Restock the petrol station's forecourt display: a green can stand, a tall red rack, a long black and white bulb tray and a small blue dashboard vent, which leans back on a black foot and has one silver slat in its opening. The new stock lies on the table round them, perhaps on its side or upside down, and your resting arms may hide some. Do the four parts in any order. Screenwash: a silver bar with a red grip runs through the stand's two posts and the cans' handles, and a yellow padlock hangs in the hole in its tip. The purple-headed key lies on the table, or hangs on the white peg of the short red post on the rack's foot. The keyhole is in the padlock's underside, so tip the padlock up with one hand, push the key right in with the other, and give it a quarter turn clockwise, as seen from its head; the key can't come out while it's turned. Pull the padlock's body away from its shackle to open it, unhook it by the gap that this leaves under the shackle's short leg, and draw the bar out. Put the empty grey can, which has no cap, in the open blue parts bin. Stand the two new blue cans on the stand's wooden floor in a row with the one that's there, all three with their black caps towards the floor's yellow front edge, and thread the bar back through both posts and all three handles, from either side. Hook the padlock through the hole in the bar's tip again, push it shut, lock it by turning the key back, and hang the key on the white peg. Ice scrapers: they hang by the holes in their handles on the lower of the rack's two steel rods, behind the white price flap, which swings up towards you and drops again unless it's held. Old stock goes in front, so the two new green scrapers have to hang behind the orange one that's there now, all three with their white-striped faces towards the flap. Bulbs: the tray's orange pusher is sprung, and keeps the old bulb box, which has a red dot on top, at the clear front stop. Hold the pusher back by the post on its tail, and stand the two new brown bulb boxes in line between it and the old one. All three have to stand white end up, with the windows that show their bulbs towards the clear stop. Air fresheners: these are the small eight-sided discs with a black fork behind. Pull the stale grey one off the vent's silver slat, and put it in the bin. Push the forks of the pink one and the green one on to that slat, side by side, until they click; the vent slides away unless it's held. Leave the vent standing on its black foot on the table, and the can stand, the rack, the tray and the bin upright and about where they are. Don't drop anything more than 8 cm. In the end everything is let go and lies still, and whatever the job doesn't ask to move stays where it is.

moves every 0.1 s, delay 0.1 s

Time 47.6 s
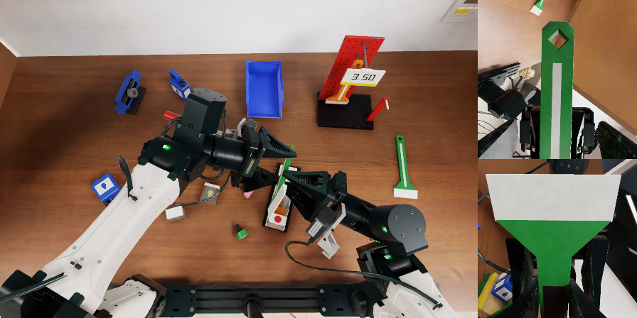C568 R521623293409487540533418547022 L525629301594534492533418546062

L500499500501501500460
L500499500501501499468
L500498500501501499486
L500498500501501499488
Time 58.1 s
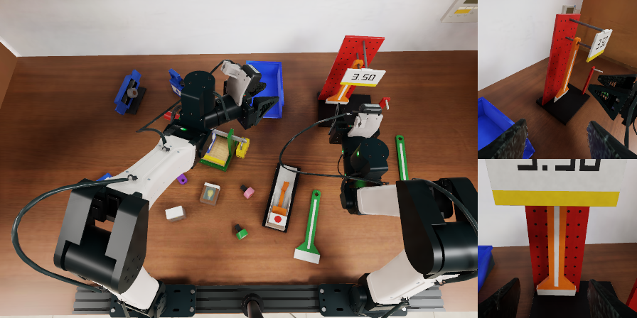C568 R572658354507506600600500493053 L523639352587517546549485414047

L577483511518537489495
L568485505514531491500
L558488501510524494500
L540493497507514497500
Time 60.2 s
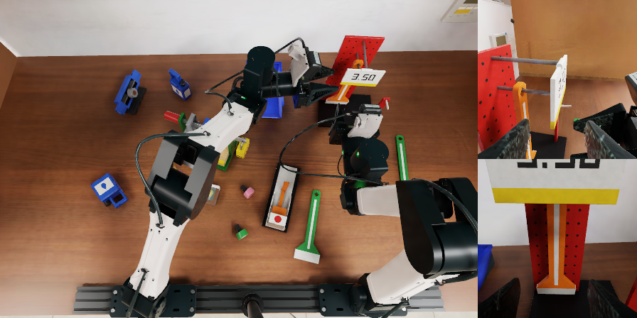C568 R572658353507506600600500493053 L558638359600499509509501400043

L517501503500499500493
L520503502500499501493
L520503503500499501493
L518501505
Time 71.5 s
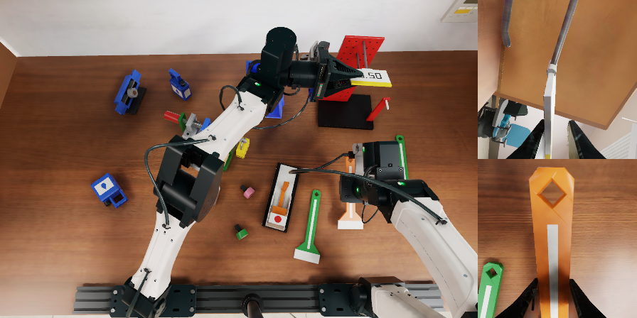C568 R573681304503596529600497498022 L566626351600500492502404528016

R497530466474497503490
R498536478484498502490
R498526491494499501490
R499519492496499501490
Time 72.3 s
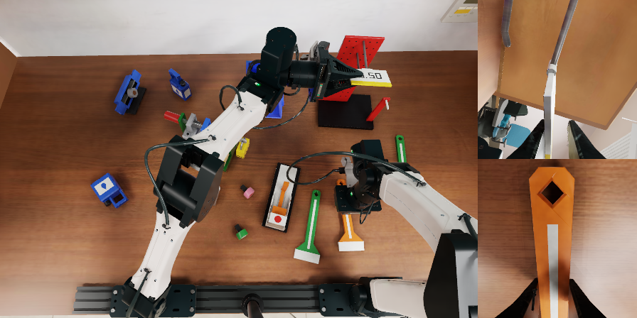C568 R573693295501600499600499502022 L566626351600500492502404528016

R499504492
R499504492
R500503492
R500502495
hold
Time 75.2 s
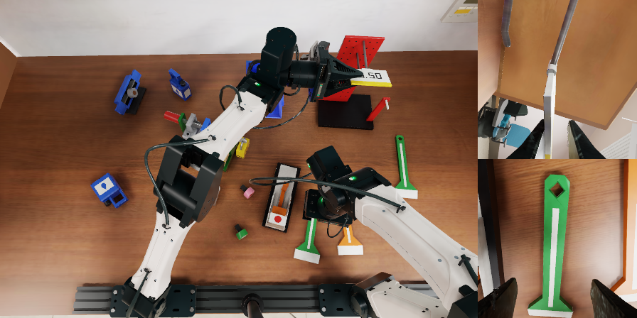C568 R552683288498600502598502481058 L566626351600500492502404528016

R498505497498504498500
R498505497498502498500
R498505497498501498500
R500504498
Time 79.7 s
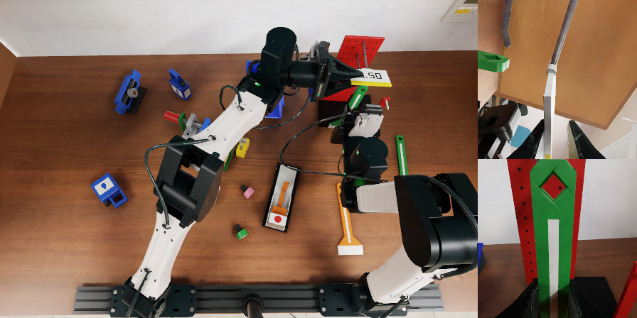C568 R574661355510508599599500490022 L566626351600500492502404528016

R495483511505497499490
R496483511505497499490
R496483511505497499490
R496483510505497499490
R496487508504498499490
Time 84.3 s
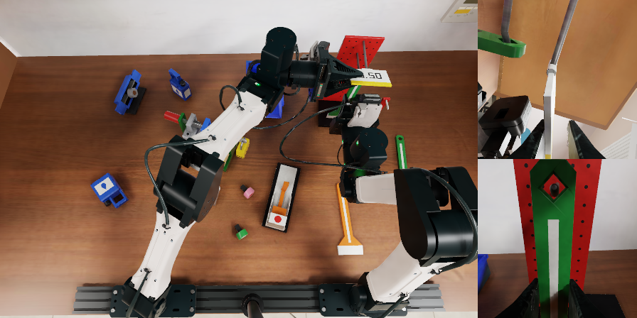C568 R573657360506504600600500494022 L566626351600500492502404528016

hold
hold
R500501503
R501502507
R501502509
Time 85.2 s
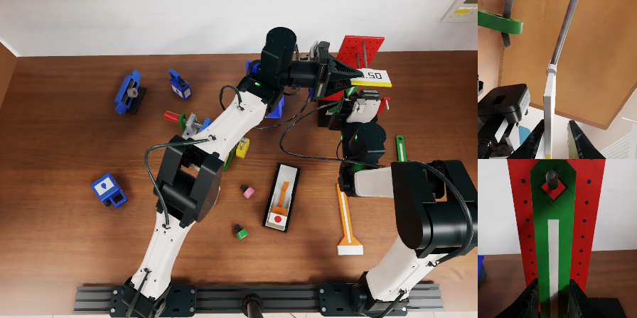C568 R573658364507504600600500493022 L566626351600500492502404528016

R502499512502501500490
R502499508
R502500504
hold
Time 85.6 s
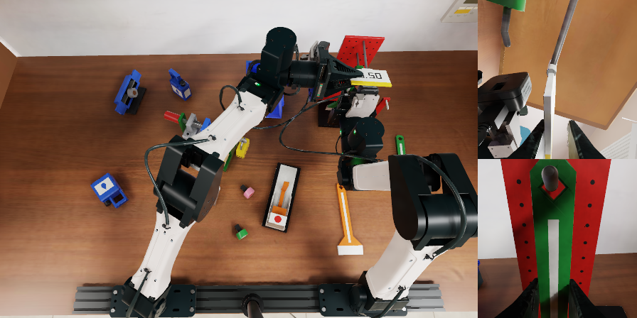C568 R573658368507503600600500493022 L566626351600500492502404528016

hold
hold
R501499500501500500524
R500499500501500500524
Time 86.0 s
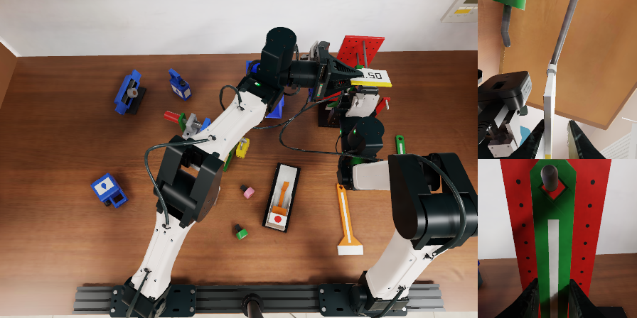C568 R573658368507503600600500493026 L566626351600500492502404528016

R500499500500500500515
hold
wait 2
R496498481
R492496463498501501500
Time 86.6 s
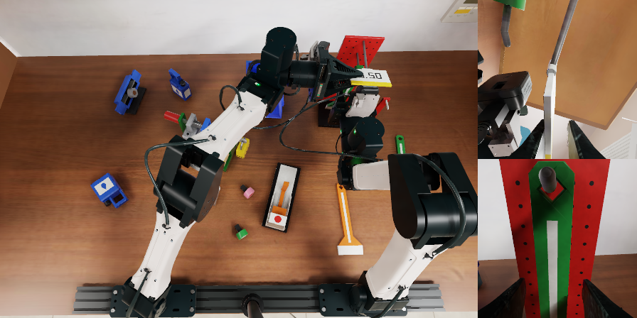C568 R573658368507502600600501493044 L566626351600500492502404528016

R491502442492501501500
R491502434488501501500
R509503444479500502500
R527502457472501503500
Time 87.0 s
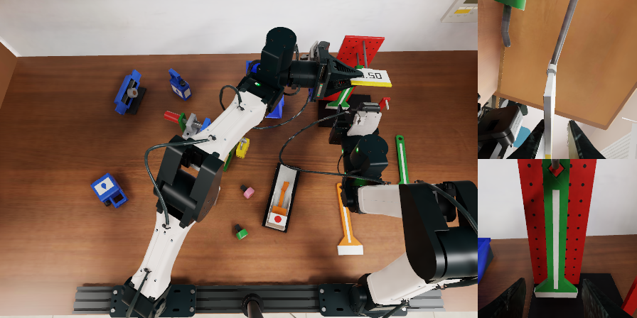C568 R572661352507517598600500493044 L566626351600500492502404528016

R540498470470500504505
R542496481470498503505
R540500490469495504505
R538508491467493504500
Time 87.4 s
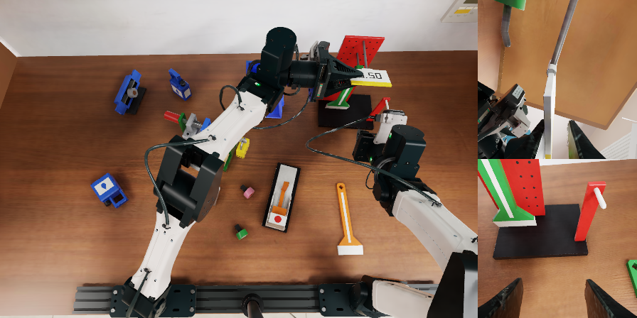C568 R588668338511561578599500486049 L566626351600500492502404528016

R540512492465493503500
R541516490463493503500
R545513490464493501505
R549511490465493500505
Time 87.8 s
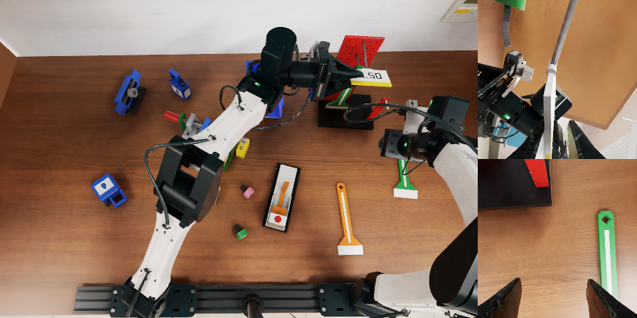C568 R603674332504592540599502486052 L566626351600500492502404528016

R547518491467494499500
R545525491469494498500
R529525496481495498500
R515522501494496498500
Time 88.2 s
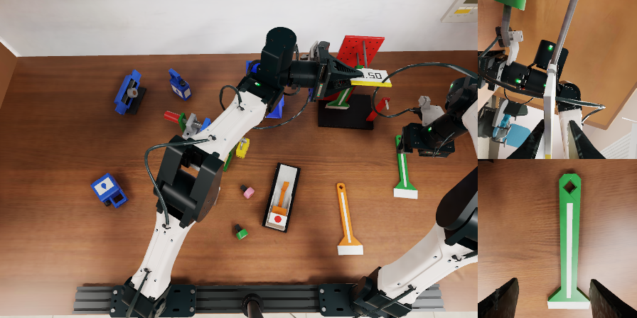C568 R617680330499600504599502487056 L566626351600500492502404528016

R504510501499496499500
R501504499500497499500
R499504496498497500500
R499504496498497500500
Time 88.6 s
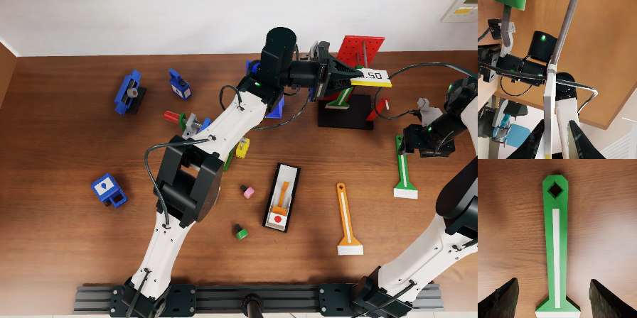C568 R619683331499600501599501488056 L566626351600500492502404528016

R499504496498497500500
R499504496498497500500
R499504496
R499504496
R499504496
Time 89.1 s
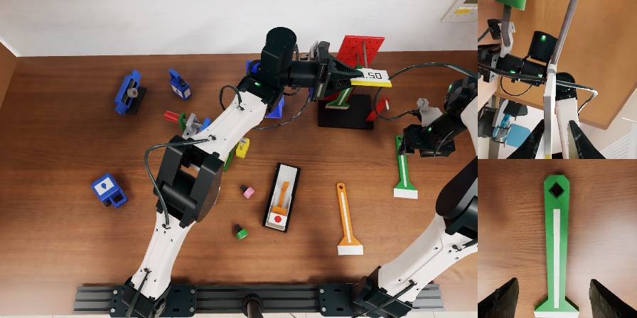C568 R619683331499600501600501490056 L566626351600500492502404528016

R499504497
R499504497
R499504497
R499503497
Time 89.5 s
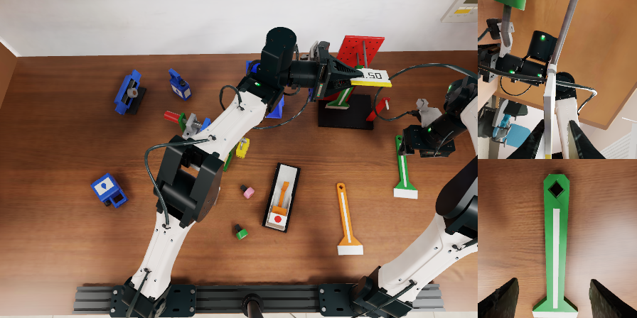C568 R619683331500600501600500491056 L566626351600500492502404528016

R499502498
hold
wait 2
R501510500500500500495
R501521500501500500495
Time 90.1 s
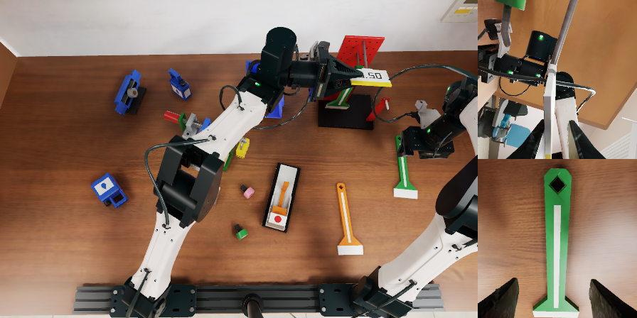C568 R619684330499600500600501491055 L566626351600500492502404528016

R501525500
R500523498
R501518499
R501516500
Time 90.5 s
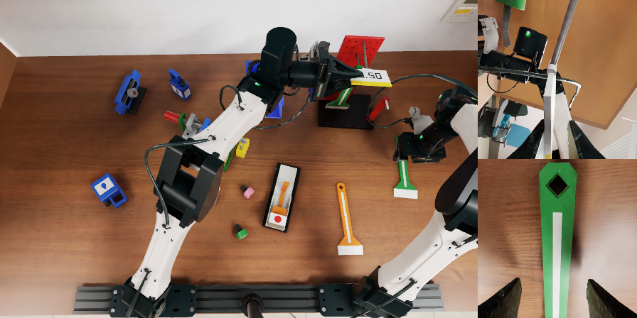C568 R619692330499600500600501491051 L566626351600500492502404528016

R501510501
R501504500
R501500502
R502500502
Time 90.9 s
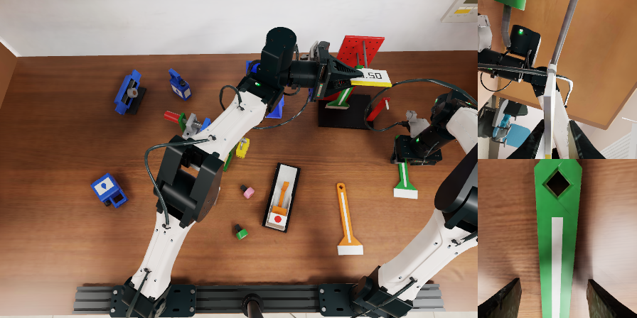C568 R619695330499600500600501491051 L566626351600500492502404528016

R502500502
R502500502
R502500502
R502500502
R502500502501500500460
R502500501501501500460
R501500502501501500480
R500500501500500500489
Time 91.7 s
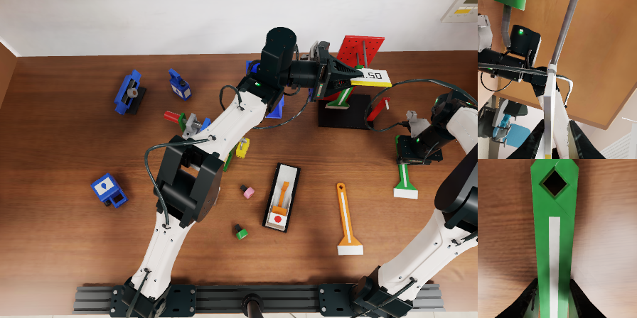C568 R619695329500600500600500491022 L566626351600500492502404528016

R500500501500500500489
R500500501500500500489
R500468505504500498490
R499436509507500497490
R480426507518499492490
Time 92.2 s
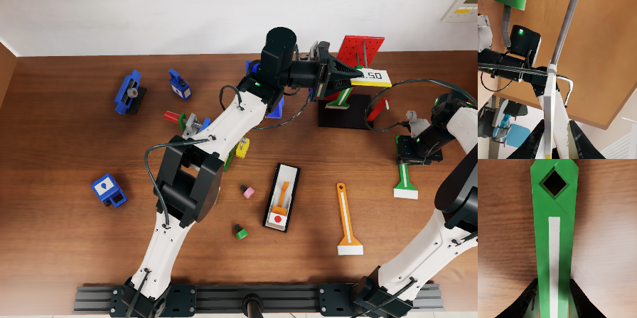C568 R619694328499600497600501491022 L566626351600500492502404528016

R464421511532498485490
R445428504539498484490
R435443498539497487490
R439456499539499491490
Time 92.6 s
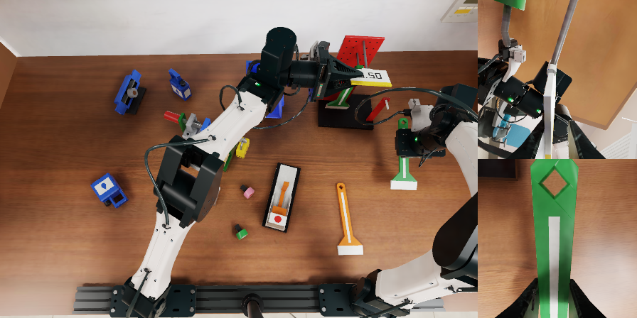C568 R608674331512594532599489494022 L566626351600500492502404528016

R445462501540500494490
R448465507541500499490
R450469508541500503490
R451479513539499507490
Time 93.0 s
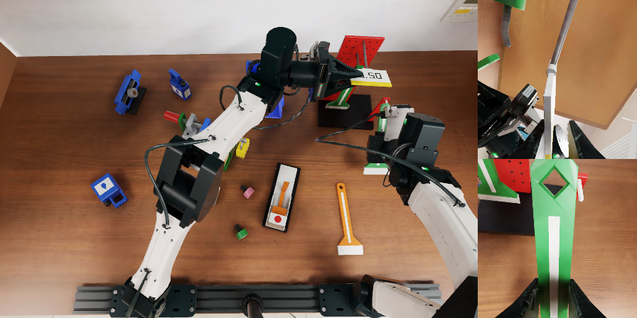C568 R589663335516565574598484493022 L566626351600500492502404528016

R452489516536498510490
R459496524532497511490
R465505530527497511490
R481504535520498507490
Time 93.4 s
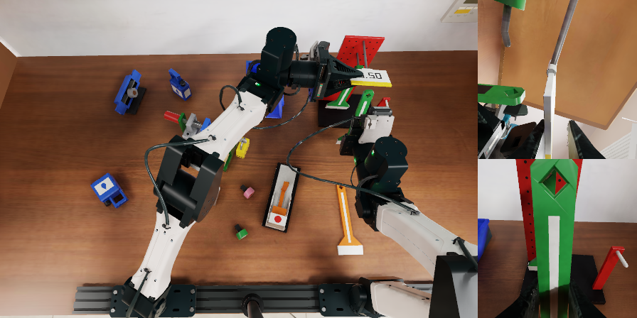C568 R574655345507521597600495493022 L566626351600500492502404528016

R493499538515499504490
R502493532511501502490
R504488525510502501490
R504489513506502501490
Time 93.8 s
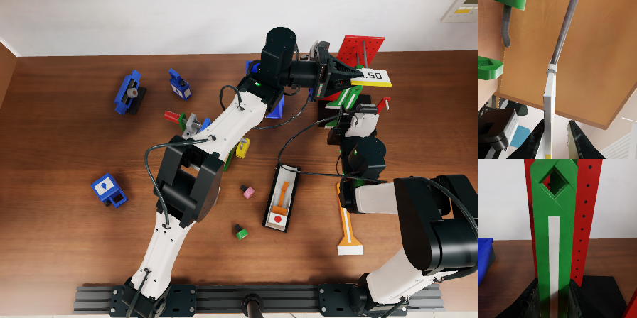C568 R571661355506508599600499494022 L566626351600500492502404528016

R502488509504501501490
R501482508505501501490
R501481508506501501490
R501482508505501501490
R501482507505501501490
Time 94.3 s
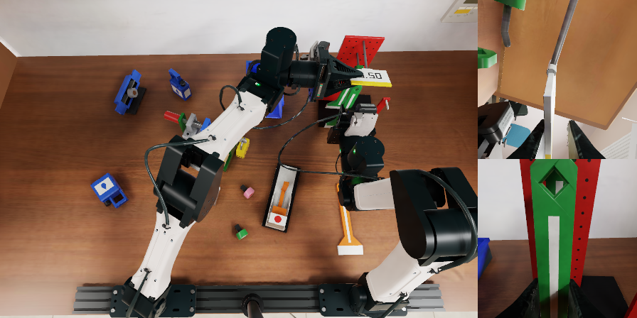C568 R572662356506508599600499494022 L566626351600500492502404528016

R501485505504501501490
R501490502503501501490
R501492501
R501493501
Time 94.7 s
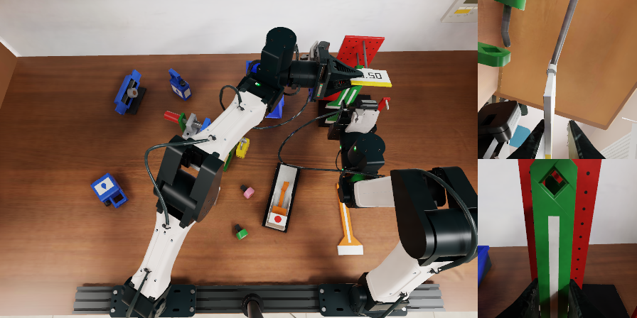C568 R572660358507506600600499493022 L566626351600500492502404528016

R500493500
R500494500
R500495500
R499496500
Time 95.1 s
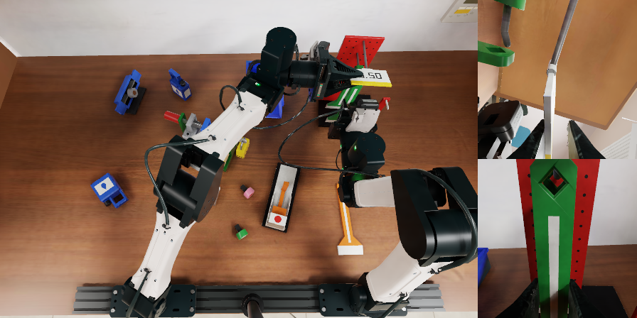C568 R572659358507505600600500493022 L566626351600500492502404528016

R500497500
R500498500
hold
hold
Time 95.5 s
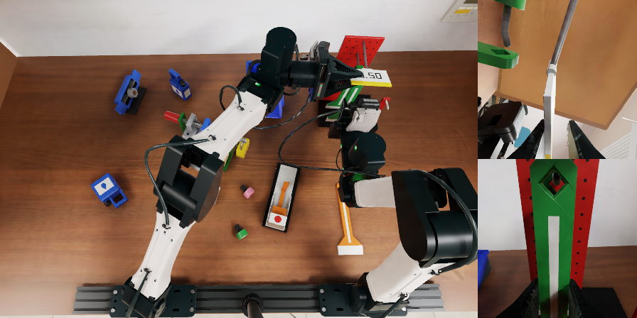C568 R572658358507504600600500493022 L566626351600500492502404528016

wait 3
R500500501
hold
R500500502
hold
R500501501
R501502501
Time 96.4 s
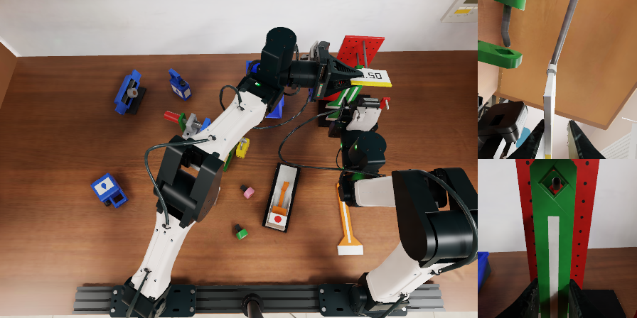C568 R572657358507504600600500493022 L566626351600500492502404528016

R501502501
R500502502
R499502502
R499503501
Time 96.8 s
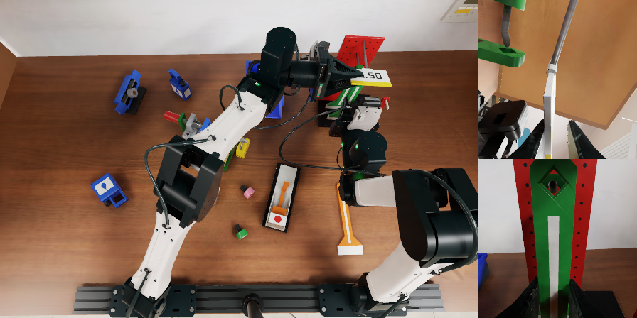C568 R573657358508503600600500492022 L566626351600500492502404528016

R500504501
R500505501
R500505502
R500505502
R500505502
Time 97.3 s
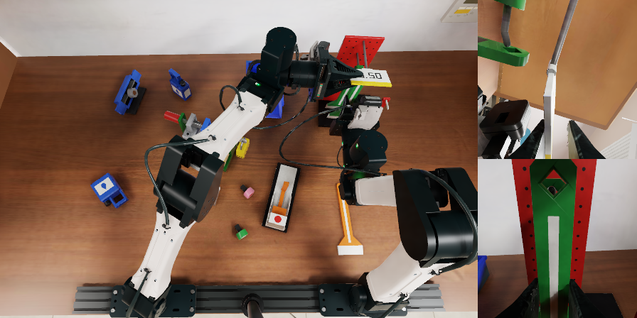C568 R573656359508502600600500492022 L566626351600500492502404528016

R500507503
R500507503497500500490
R500508504497500500490
R500508504497500500490
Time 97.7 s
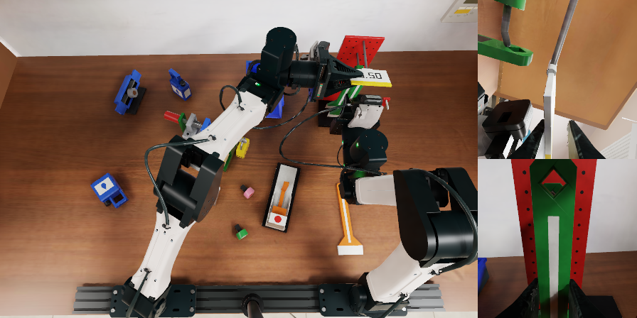C568 R573656359508502600600501492022 L566626351600500492502404528016

R500508503497500499490
R500508503497500499490
R500509503497500499490
R500508503497500499490
R500509503497500500490
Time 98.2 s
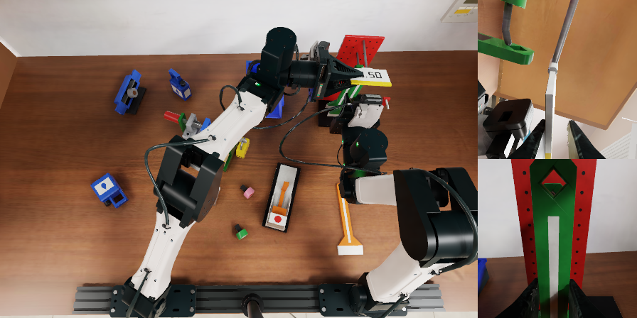C568 R573655360508502600600501492022 L566626351600500492502404528016

R500509502
R500509501
R500509501497500499490
R500509501
R500509501
R500509498
R500509496
R499509493
R499509491
R499509491497500500490
R499509491497499500490
R499509491497499500490
R499509491497499499490
R499509491497500499490
R499509491497500499490
R499509491497500500490
R499509491497500500490
R499509491497499500490
R499509491497499499490
R499509491497499499490
R499509491497500499490
R499509491497500500490
R499509491497500500490
R499509491497500500490
R499509491497499499490
R499509491497499499490
R499509491497499499490
R499509491497500500490
R499509491497500500490
R499509491497500500490
R499509491497500499490
R499509491497499499490
R499509491497499499490
R499509491497499500490
R499509491497500500490
R499509491497500500490
R499509491497500499490
R499509491497500499490
R499509491497499499490
R499509491497499500490
R499509491497499500490
R499509491497500500490
R499509491497500499490
R499509491497500499490
R499509491497500499490
R499509491497499500490
R499509491497499500490
R499509491497499500490
R499509491497500499490
R499509491497500499490
R499509491497500499490
R499509491497500500490
R499509491497499500490
R499509491497499500490
R499509491497499499490
R499509491497500499490
R499509491497500499490
R499509491
R499509491497500500490
R499509491497499500490
R499509491497499500490
R499509491497499499490
R499509491497500499490
R499509491497500499490
R500509491
R499509491
R499509491497499500490
R499509491497499500490
R499509491497500500490
R499509491497500499490
R499509491497500499490
R499509491497499499490
R499509491497499500490
R499509491497499500490
R499509491
R499509491497500499490
R499509491497500499490
R499509491
R499509491497500500490
R499509491497499500490
R499509492497499500490
R499509492497499499490
R499510489497500499490
R498509488
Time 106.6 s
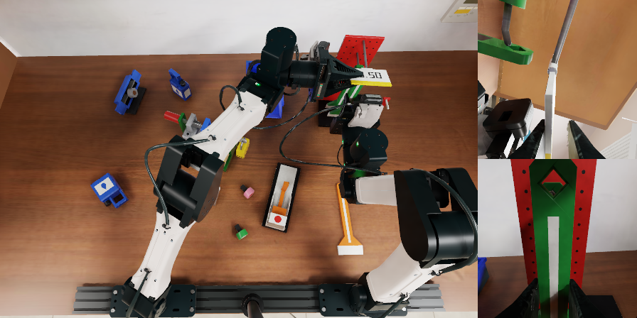C568 R573656359508502600600501492022 L566626351600500492502404528016

R498508490
R498504492
R498502493
R498502493
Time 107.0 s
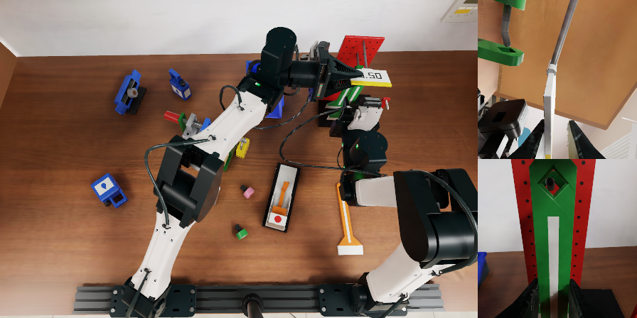C568 R573657358508504600600500492022 L566626351600500492502404528016

R498502493
R498501494
R498498495
R498496497
R498496499
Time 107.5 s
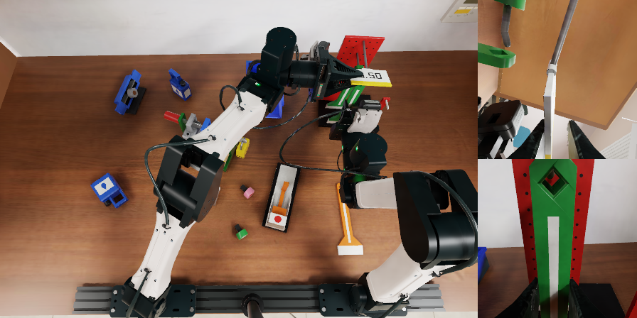C568 R573659357508506600600500492022 L566626351600500492502404528016

R499498500
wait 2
R499499502499499500490
R498498505
R498499505
